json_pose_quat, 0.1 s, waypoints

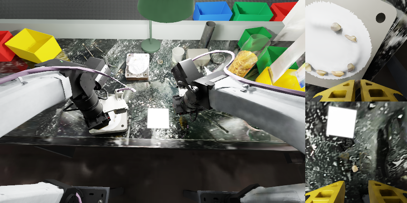R 316 -108 60, 31 2 -95, 17 -98 3, 25. L 237 185 83, -4 2 -100, -86 -51 3, 5. Camera 56 -1 559, 49 2 -87, 3 -100 -1
{"right": {"position": [0.316, -0.108, 0.060], "rotation": [0.004, 0.984, 0.088, 0.156], "gripper": 0.025}, "left": {"position": [0.237, 0.185, 0.083], "rotation": [0.004, 0.870, -0.493, -0.023], "gripper": 0.005}}

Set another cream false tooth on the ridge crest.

{"right": {"position": [0.323, -0.105, 0.057], "rotation": [-0.021, 0.978, 0.122, 0.170], "gripper": 0.026}, "left": {"position": [0.246, 0.177, 0.089], "rotation": [-0.002, 0.868, -0.496, -0.007], "gripper": 0.001}}
